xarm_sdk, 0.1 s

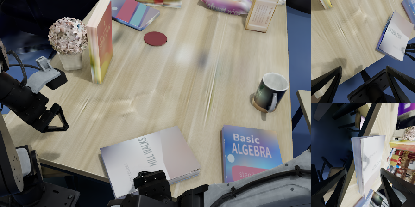R 73 -7 44, 61 44 -66, 53 39 76, 78. L 149 254 123, 31 -40 -86, -44 -86 24, 98. Camera -230 -61 696, 66 12 -75, 26 -96 8
right.set_servo_cartesian([72.8, -7.0, 43.9, 131.0, 0.2, 126.2])
right.set_gripper_position(676)
left.set_servo_cartesian([149.2, 254.4, 122.5, 164.3, -26.3, -20.0])
left.set_gripper_position(846)

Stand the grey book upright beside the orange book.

right.set_servo_cartesian([65.6, 3.2, 44.7, 117.2, 0.0, 122.2])
left.set_servo_cartesian([155.6, 268.0, 135.1, 164.3, -37.3, -20.3])
left.set_gripper_position(850)
